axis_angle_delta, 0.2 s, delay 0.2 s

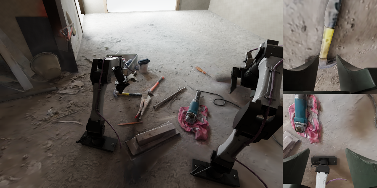R 273 -359 318, 46 0 -89, -2 -100 -1, 87. L 423 338 43, 1 -29 -96, -92 -38 10, 42. Camera -381 -52 790, 72 21 -66, 27 -96 0

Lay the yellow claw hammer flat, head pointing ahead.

right position: 0.0 0.0 0.0; rotation: -0.02 -1.00 0.10 0.1
left position: 1.4 1.0 2.9; rotation: 0.17 0.00 0.98 32.9; gripper: 4.1
